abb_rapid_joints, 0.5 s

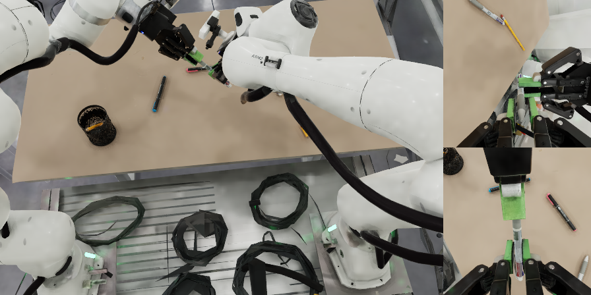R joints 11 -24 29 -147 52 152 -58, 397 -58 186, 29 49 -82, 86 -50 0, 10. L joints -6 8 -21 -112 -54 105 25, 422 -10 213, -41 -71 -58, -28 -50 82, 16. Camera -238 -21 1001, 45 -3 -89, -11 -99 -2
T_ROB_R: MoveAbsJ [10.6,-23.9,29.5,-147.0,51.7,152.0,-58.4], vmax, fine, tool0;
T_ROB_R: g_MoveTo 9.6;
T_ROB_L: MoveAbsJ [-5.5,7.8,-20.9,-112.4,-54.2,105.4,25.5], vmax, fine, tool0;
T_ROB_L: g_MoveTo 15.8;

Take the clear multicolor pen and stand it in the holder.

T_ROB_R: MoveAbsJ [10.6,-24.3,29.3,-147.1,51.5,151.6,-58.2], vmax, fine, tool0;
T_ROB_R: g_MoveTo 30.3;
T_ROB_L: MoveAbsJ [-5.5,7.6,-20.8,-112.6,-54.3,105.5,25.6], vmax, fine, tool0;
T_ROB_L: g_MoveTo 0.0;
